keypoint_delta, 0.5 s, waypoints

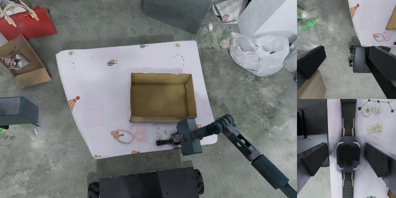R 233 902 124, -30 95 -5, -13 1 99, 64. L -316 574 125, -1 100 1, 99 1 12, 80. Camera 919, 10 93 35, 99 -11 0

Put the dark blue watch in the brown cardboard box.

R500501500499501505500500496 L498501499
